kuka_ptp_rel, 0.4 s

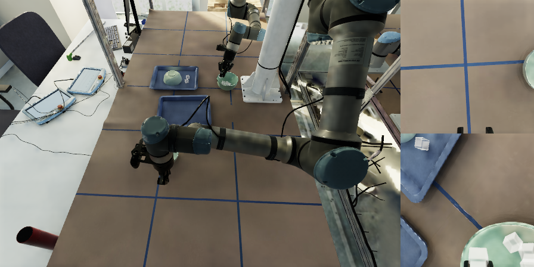R joints 8 -62 111 -76 81 134, 272 -13 109, 27 30 -91, -71 -57 -40, 21. L joints -90 -93 -94 -86 -136 0, 525 790 249, 3 0 -100, -6 -100 0, 29. Camera 382 1126 999, 2 -59 -81, -100 -3 0

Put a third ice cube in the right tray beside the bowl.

R: PTP_REL {A1 1.03, A2 0.59, A3 1.45, A4 -1.97, A5 0.92, A6 -0.47}
R: GRIP(0.0)
L: GRIP(29.6)
